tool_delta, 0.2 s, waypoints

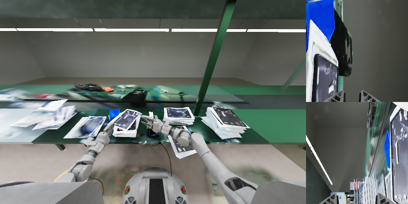R -80 475 542, -85 1 52, 0 100 -1, 40. L -340 535 537, 10 1 99, 0 -100 1, 14. Base. Camera 672, 0 50 87, 100 0 0

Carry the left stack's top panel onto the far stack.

R501500500500500500502 L503491502501503500502 B500500500
